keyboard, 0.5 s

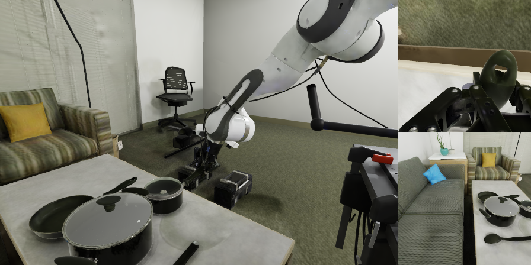R 6 432 855, -34 93 15, 65 35 -68, 32. Camera 516, 0 29 96, 100 0 0

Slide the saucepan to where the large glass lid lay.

> d62 s25 x32
